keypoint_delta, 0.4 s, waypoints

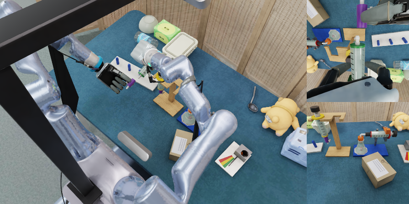R -20 905 700, 33 94 11, -69 16 70, 29, tips 3 73 131, 5 126 138, -7 87 84, -25 86 81, -44 91 80. L -85 931 641, 84 -22 -49, 32 94 14, 16, tips -1 73 134, 1 115 141, 11 83 87, 29 84 82, 48 90 80. Camera 1196, 0 86 51, 100 0 0

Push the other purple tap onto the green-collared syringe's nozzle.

R495499500478505524518495482t500500500i500500500r500500500l500500500 L502499501495485498506515503t500500500r500500500l500500500
